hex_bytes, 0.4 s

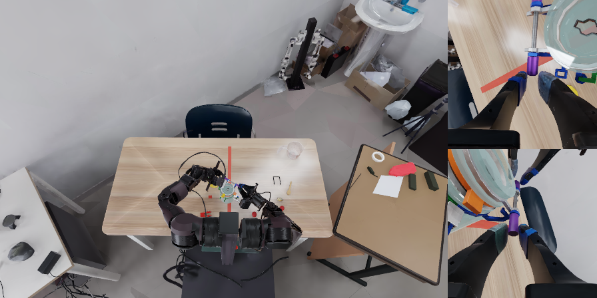R 84 1234 511, -73 10 68, 26 -87 41, 11. L 1 1225 553, 64 74 20, -40 54 -74, 13. Camera 1337, 0 86 51, 100 0 0

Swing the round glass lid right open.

7F580380380D80F7F7C5383A80F80F7FD80D7FAB67
